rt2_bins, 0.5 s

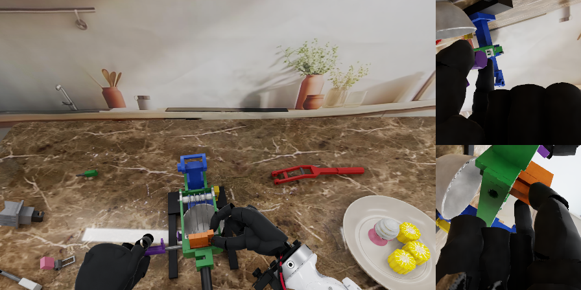R 378 0 140, -10 98 19, -97 -14 21, 8, tips 13 -140 193, 19 -149 181, -25 -133 94, -8 -135 88, 8 -125 80. L 354 130 103, 51 -64 -57, 80 11 59, 13, tips 0 138 196, 5 154 185, -23 131 94, -13 128 84, 4 124 76. Camera 160 -10 625, 69 0 -73, 0 -100 0

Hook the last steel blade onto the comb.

0 126 127 128 130 128 126 255 128 128 128 128 128 128 128 128 128 128 128 128 128 128 128 129 127 128 128 128 128 255 128 128 128 128 128 128 128 128 128 128 128 128 128 128 128
